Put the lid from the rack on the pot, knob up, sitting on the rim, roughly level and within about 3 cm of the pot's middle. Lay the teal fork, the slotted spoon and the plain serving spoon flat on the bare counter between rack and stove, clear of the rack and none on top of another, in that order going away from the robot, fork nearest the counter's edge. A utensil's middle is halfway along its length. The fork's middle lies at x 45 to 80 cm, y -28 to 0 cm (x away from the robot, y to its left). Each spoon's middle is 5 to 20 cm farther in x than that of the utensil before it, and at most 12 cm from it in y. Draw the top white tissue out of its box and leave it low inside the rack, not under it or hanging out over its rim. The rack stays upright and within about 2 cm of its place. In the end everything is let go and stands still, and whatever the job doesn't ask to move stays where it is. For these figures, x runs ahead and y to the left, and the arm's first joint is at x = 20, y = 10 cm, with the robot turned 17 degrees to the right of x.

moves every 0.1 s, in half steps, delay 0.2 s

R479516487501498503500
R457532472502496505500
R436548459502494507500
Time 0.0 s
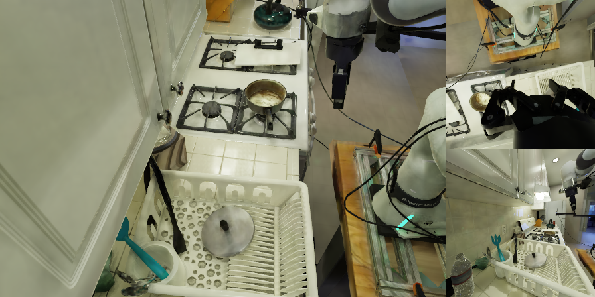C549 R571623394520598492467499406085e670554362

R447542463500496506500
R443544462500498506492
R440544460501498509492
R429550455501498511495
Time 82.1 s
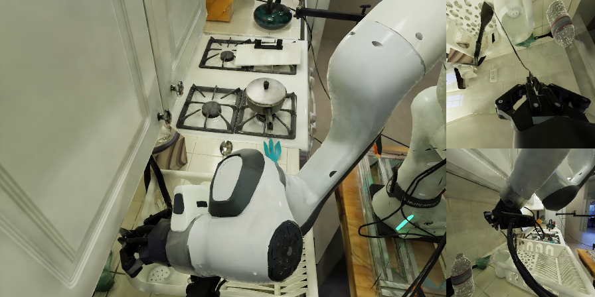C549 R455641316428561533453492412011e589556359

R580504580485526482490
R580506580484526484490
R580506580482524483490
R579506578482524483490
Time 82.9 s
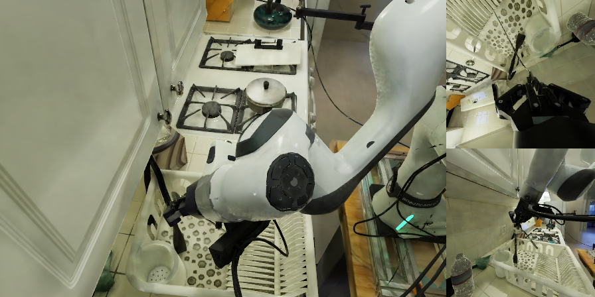C549 R477645337451578538430491430011e606548364

R568502574479522488490
R564502573479522488490
R561504574478522490490
R558504577478522490490
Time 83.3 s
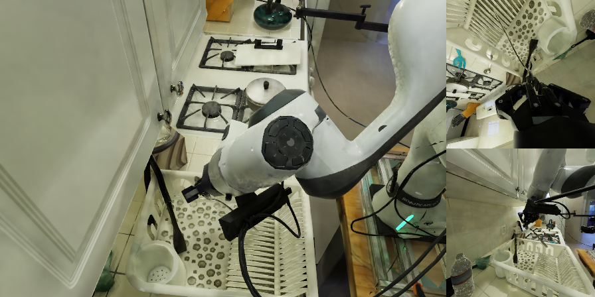C549 R488647348464586537420492440011e614546365

R554504578479522493490
R551506581481522494490
R548506582480522495490
R544508581482520496490
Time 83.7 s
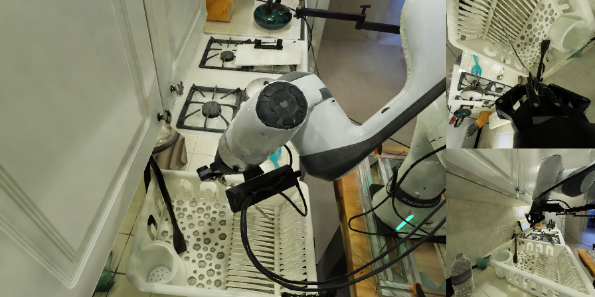C549 R498649359475591533413493452011e620544367

R541508584482520496490
R537508584484522499490
R534510586484522499490
R529510588484522499490
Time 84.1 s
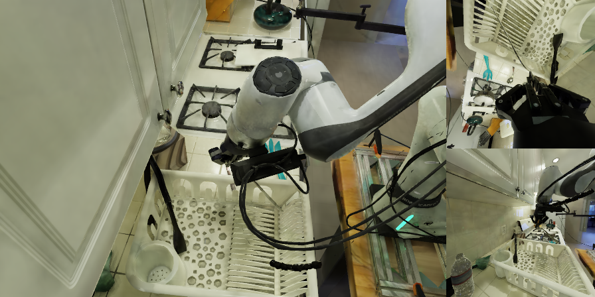C549 R506652371483594528407495463011e625544368

R525512589485520499490
R522512590485520501490
R512506565489514502490
R510506565490516503490
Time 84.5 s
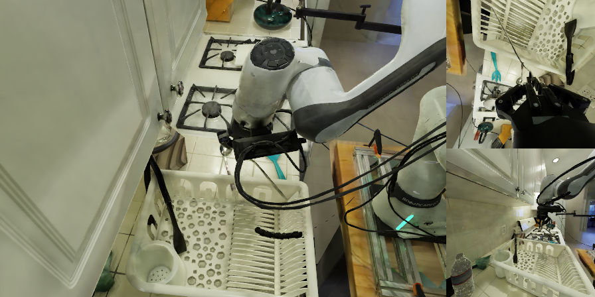C549 R512656385490597524403496475011e627544370

R510508569490516503490
R515512581489520502490
R506508568490516503490
R507510572490516503490
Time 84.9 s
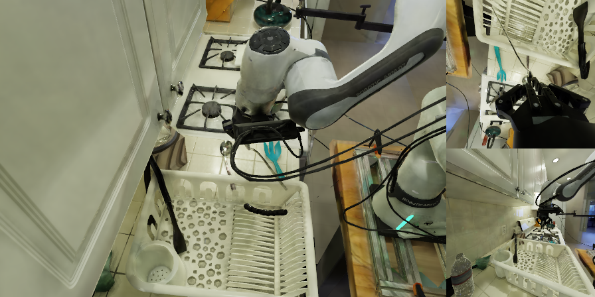C549 R516658394494598520401498483011e627544371

R506514576489516502490
R509520585487520502490
R501518570490516503490
R501520577491516501490
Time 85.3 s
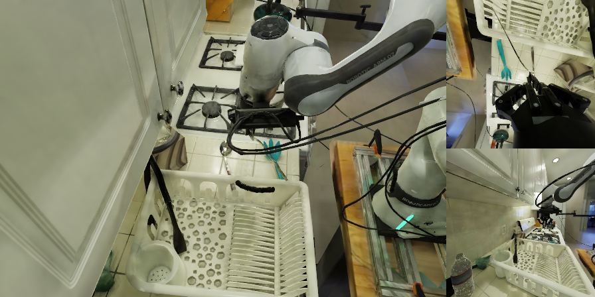C549 R520660405497599516400498492011e627544372

R499520578491516501490
R501522589489520501490
R493516576491516501490
R490526579493516502490
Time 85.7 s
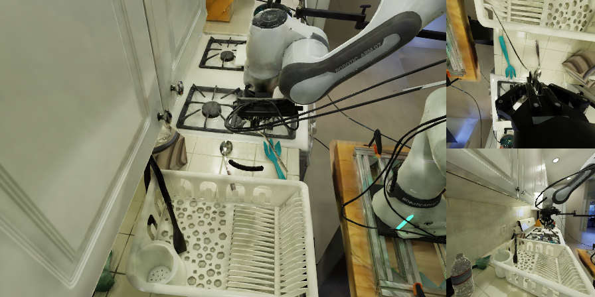C549 R524663413500599513400500500011e626544374

R486538578491516501490
R485542575492516499490
R479562569494514500490
R473578561494514500490
